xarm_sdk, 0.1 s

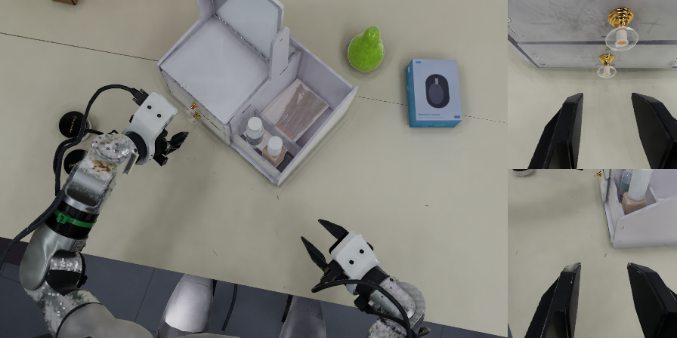R 232 -59 107, 45 78 -43, 86 -51 -1, 35. L 348 215 60, 63 -31 -71, -44 -90 0, 36. Camera 141 14 853, 21 6 -98, 28 -96 0
right.set_servo_cartesian([231.9, -58.9, 106.7, -178.9, -64.8, 58.6])
right.set_gripper_position(372)
left.set_servo_cartesian([347.7, 214.8, 60.3, 180.0, -44.5, -26.1])
left.set_gripper_position(384)

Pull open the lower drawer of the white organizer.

right.set_servo_cartesian([231.9, -58.9, 106.5, -178.8, -64.7, 58.6])
right.set_gripper_position(385)
left.set_servo_cartesian([356.3, 210.4, 53.3, 179.9, -44.4, -26.0])
left.set_gripper_position(380)
